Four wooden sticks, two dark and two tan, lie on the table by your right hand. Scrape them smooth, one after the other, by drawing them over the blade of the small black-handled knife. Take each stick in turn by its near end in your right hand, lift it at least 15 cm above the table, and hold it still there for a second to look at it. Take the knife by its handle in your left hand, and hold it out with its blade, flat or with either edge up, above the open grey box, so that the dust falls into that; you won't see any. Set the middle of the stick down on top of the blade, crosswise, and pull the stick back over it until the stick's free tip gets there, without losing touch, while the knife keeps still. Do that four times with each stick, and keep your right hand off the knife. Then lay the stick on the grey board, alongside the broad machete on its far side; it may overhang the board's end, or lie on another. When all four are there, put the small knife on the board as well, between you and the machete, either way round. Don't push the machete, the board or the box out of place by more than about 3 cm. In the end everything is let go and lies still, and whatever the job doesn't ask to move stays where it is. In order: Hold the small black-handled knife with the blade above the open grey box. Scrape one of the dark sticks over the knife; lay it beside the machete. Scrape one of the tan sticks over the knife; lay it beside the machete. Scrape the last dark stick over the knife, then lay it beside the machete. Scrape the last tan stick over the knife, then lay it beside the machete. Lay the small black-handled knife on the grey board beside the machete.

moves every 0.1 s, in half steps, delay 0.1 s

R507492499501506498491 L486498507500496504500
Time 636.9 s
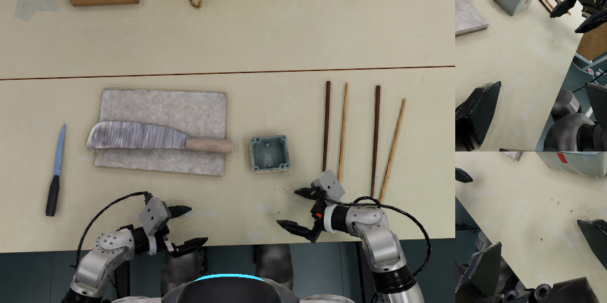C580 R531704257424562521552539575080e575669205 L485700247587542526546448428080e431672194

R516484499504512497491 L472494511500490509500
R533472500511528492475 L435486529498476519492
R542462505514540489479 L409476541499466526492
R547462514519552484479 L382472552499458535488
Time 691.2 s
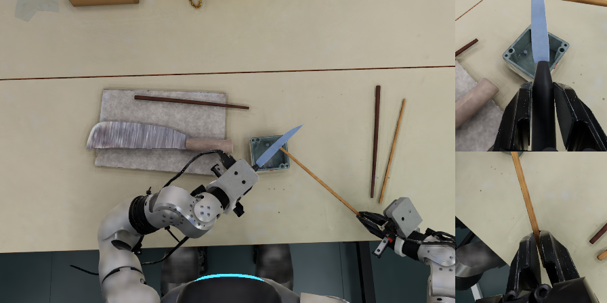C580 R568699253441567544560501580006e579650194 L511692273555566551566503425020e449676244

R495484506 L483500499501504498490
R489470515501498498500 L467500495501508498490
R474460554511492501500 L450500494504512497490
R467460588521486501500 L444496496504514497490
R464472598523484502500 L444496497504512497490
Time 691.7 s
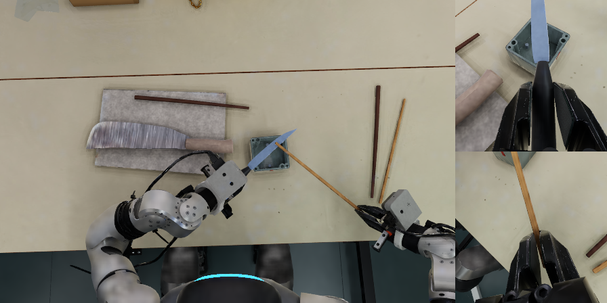C580 R563692264437563545553493584006e581650200 L503692271560565546560501420020e441675239

R472488586519488502500 L448494497504512497490
R468498580515488501500 L450496498504510497490e440468454
R463502578514486498500 L450494498506510496490e441462452
R447510574509484491500 L450492498505512494490
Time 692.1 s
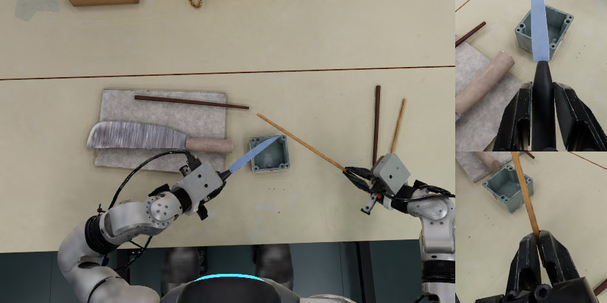C580 R556688279432556547546483587006e581653212 L494693270563565542555500417020e432671231

R434514573506486487500 L448490497505514494490
R408518567500486478500 L437490501507514495490
R393520562498488472500 L428490501507516495490
R380518556496488467500 L417488502510518494490
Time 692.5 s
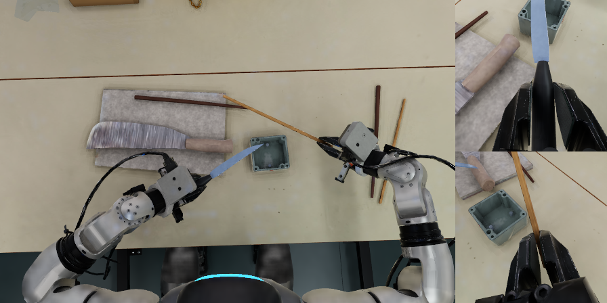C580 R537688294432560542535476591006e576659230 L482693267570562534547496412020e423662219

R379520553497490465500 L410484503512520494490
R380524556498490463500 L420484504511518496490
R384528557500490462500 L435484506512516499490
R395538558503488466500 L463490504507508499490
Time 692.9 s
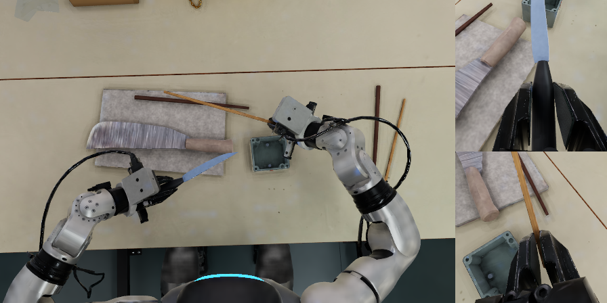C580 R515690302439571535523473594006e565661246 L471692267576558529538497408020e421657212

R402548557505488467500 L479496503
R424548552507490472500 L490498502
R440544547508490473500 L491502500
R474540536509494477500 L491502500
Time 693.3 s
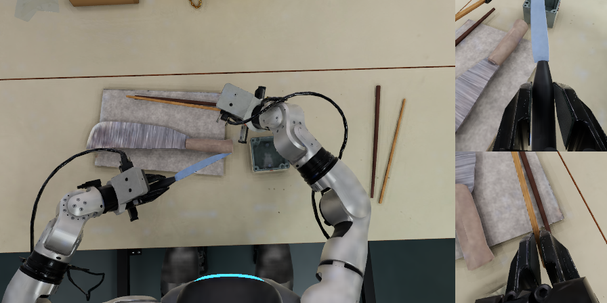C580 R498700309447579530512471595006e548661256 L469691267577557529537499407020e421656211

R487538523509496482500 L493502501
R503526517509498486500 L495502502
R497512512509496491500
R496506509509496495500
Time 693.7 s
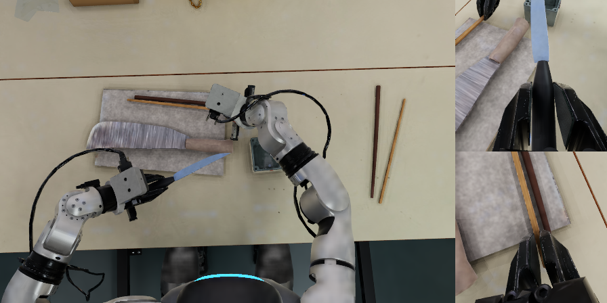C580 R498707311453583530509470595006e541662258 L468691267576558530537499407020e421656210

R494502508509496495500
R491494509508496497500
R491490509508496497500
R491490509508496497500
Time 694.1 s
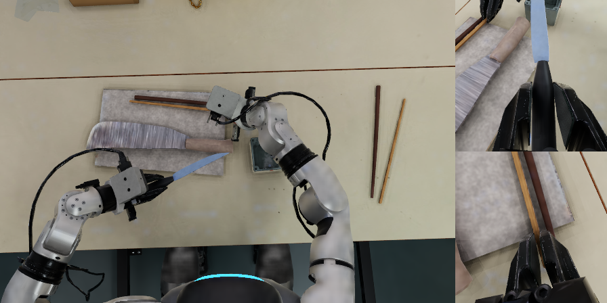C580 R498709310452583530509470595006e541662257 L468691267576558530537499407020e421656210

R491488509509496495500
R491488509509496495500
R491490509509496495500
R491490509508496497500
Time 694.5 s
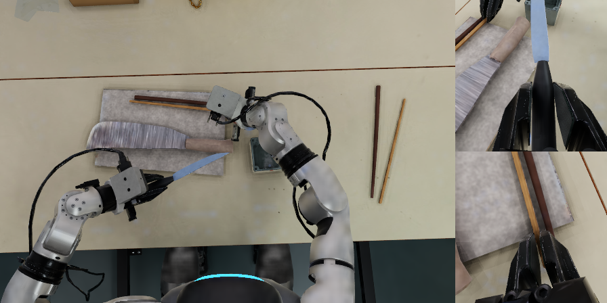C580 R498709311453583532509468594006e541662258 L468691267576558530537499407020e421656210

R491490505505496498500
R492490503
R496492503
R499494502
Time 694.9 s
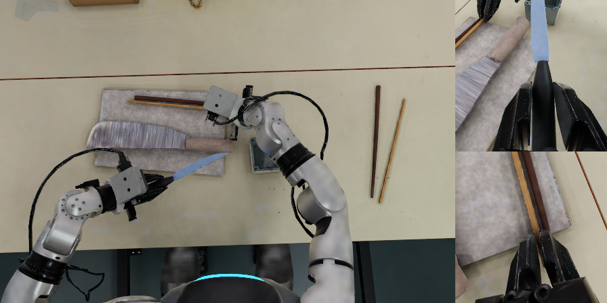C580 R497708312453582533507467594006e540662258 L468691267576558530537499407020e421656210

hold
hold
hold
hold
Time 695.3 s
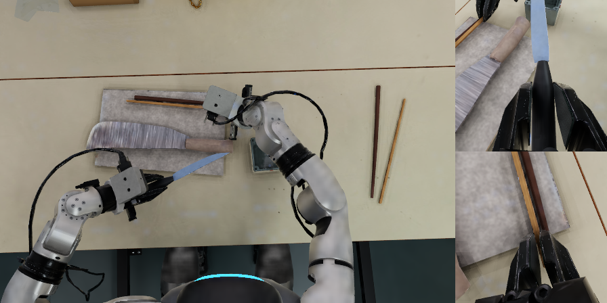C580 R496707311453582533507467594006e540662258 L468691267576558530537499407020e421656210

R502500501500500500514
R502500501500500500513
R502500501500500500508
hold
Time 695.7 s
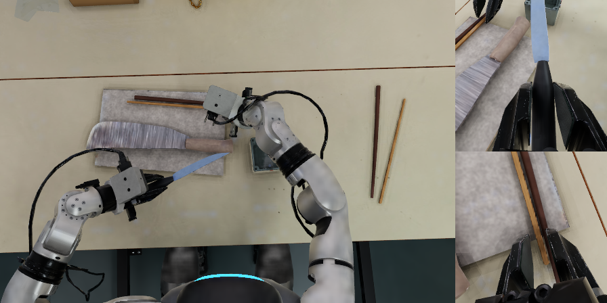C580 R497707312453582533507467594018e541662258 L468691267576558530537499407020e421656210

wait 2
R505484498
R510468494
R521444488
R525428481
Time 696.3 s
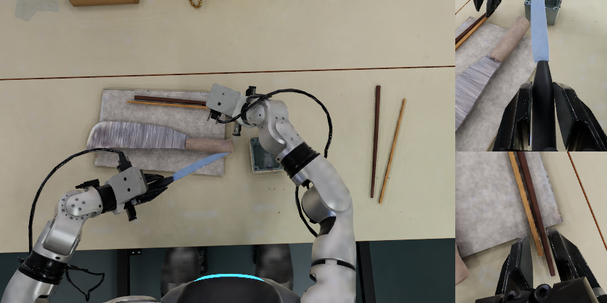C580 R501701311455583534507465594019e547660257 L468691267576558530537499407020e421656210

R542428469498508508500
R552438456498516514500
R565456443499526521500
R574470438499534526500
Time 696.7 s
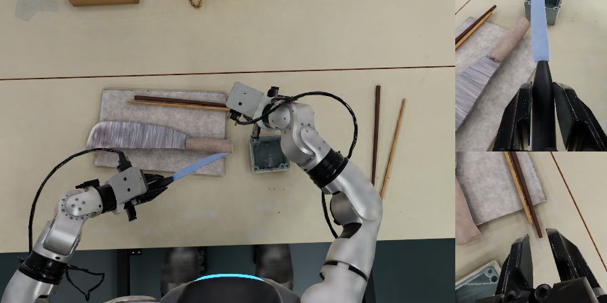C580 R514693304455580539521468592019e560660250 L468691267576558530537499407020e421656210

R585472434502544532506
R591468435506548534506
R591468439508550530505
R592470447511550528500
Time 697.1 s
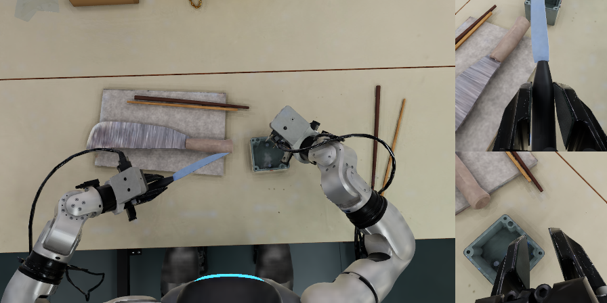C580 R531691291455573552553475581025e571667232 L468691267576558530537499407020e421656210

R597480451512556526500
R604490450513560524500
R614498448513568524500
R623508442513574524500
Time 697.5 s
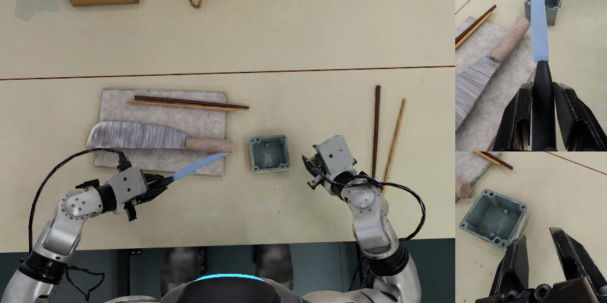C580 R546692282465565567579482559026e572673214 L468691267576558530537499407020e421656210

R631512439513578524500
R635516436514578522500
R628518437511574519500
R620522435507568519500
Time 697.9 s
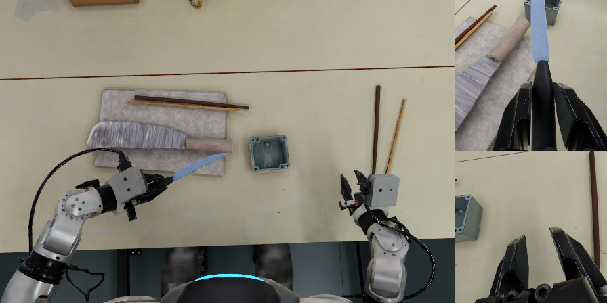C580 R568696271491555583599495514026e563679195 L468691267576558530537499407020e421656210

R589518449503550512500e470498461
R561514460500534509500
R527510475497516505500
R512508484496508503500
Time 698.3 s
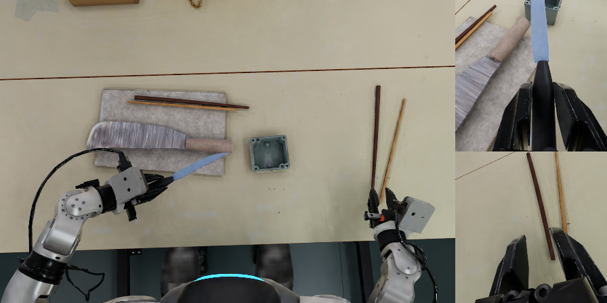C580 R580697266508552585599501490026e558680190 L468691267576558530537499407020e421656210

R502510486
R501510485
R500510487
R500510487
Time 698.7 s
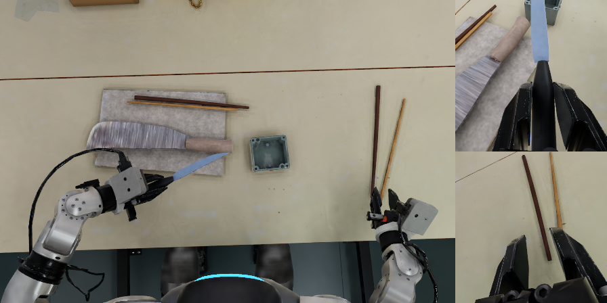C580 R581697265509553584599501489026e558680189 L468691267576558530537499407020e421656210

R500506491
R498504495
hold
hold
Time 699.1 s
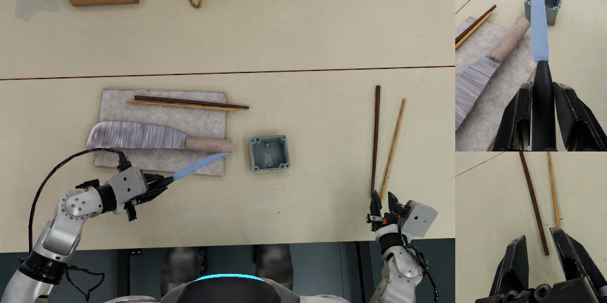C580 R581698264509554584599501488026e558680189 L468691267576558530537499407020e421656210

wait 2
R501516507
R502530514
R505546522500500500491
R507552528499500497491
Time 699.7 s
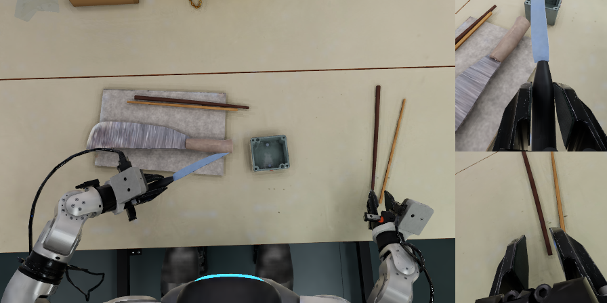C580 R580702266508554584599503489022e557680190 L468691267576558530537499407020e421656210

R504548524499500497493
R505542518
R504532511
R504526506
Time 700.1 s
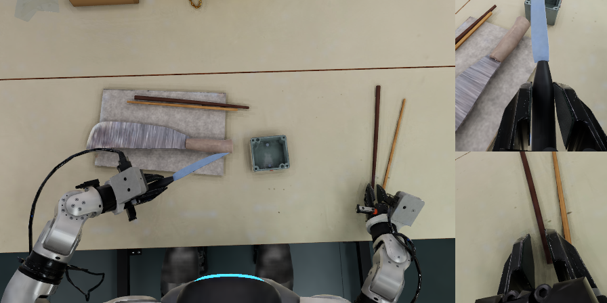C580 R581710270508555583599503489016e556682192 L468691267576558530537499407020e421656210

R501518503
R500514504
R500514504
R500516500
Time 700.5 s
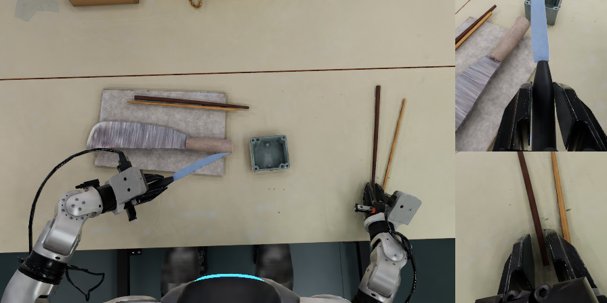C580 R581712270509553584599501489016e556683193 L468691267576558530537499407020e421656210

R499516497497500501484
R498514495495500502484
R495514496494500504495
R494514495494500504495
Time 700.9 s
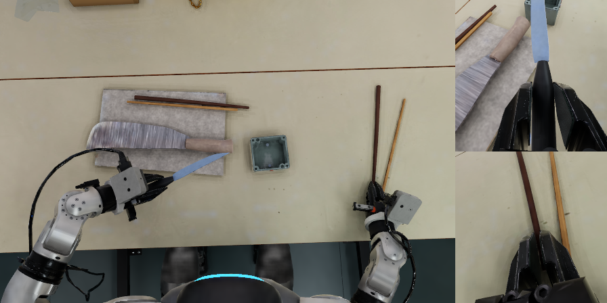C580 R582712271510552585599500488006e555683193 L468691267576558530537499407020e421656211

R495514496495500502495
R491494496 L515500501502498501490
R489476495 L530500503501494503490
R476432495498492504495 L559500506499488502490
